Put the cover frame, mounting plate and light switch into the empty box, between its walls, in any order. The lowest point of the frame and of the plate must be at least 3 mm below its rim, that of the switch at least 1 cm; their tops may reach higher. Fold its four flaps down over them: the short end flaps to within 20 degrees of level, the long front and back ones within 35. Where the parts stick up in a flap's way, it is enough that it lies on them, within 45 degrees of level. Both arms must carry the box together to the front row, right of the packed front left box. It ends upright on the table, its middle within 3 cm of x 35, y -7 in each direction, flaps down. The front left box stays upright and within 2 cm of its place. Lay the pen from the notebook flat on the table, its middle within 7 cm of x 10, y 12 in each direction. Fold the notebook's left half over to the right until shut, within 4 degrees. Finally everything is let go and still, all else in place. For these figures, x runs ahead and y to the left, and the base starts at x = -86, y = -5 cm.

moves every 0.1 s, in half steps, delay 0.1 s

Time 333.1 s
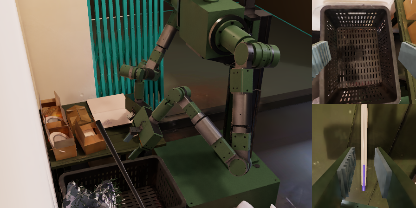C532 R479779645492600496443499582024e498742721 L474744563441581498473483595086e573733526 E500539

R451478533521514518526
R431490549530520528526
R422494554533520531511
R421496558534520530500
R439496544526516522500
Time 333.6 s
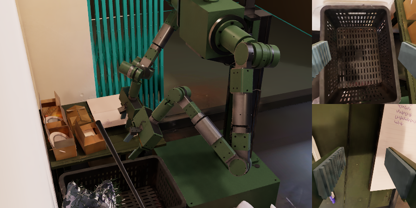C532 R463774657473594522460469586050e490738717 L474744563441581498473483595086e573733526 E500539

R457496531519512518500
R479498516509506510500
R497500503
hold
hold
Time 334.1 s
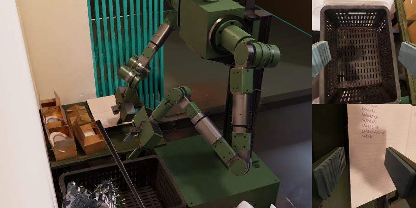C532 R455773662466587535470455584050e486735715 L474744563441581498473483595086e573733526 E500539

R499520504503504492500
R498540506505508487500
R495536509504508489500
R496526511503506491500
R495514513
R495504513
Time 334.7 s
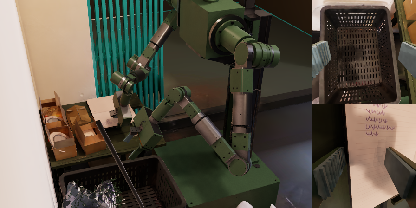C532 R454780664475588539471454584050e486735715 L474744563441581498473483595086e573733526 E500539

R497492509499498504500
R498482506497496508500
R499478504497496508500
R499478504497496508500
R498468506495492513500
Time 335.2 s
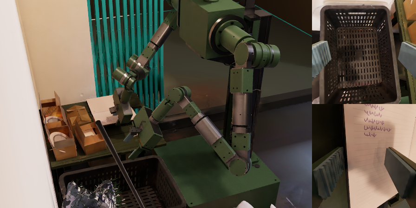C532 R453776666470588536471455585050e485736718 L474744563441581498473483595086e573733526 E500539

R497456509493490519500
R494452515493490519500e504514523
R494452517495490519500e505514521
R493450525496492518500
R490446533494492515500
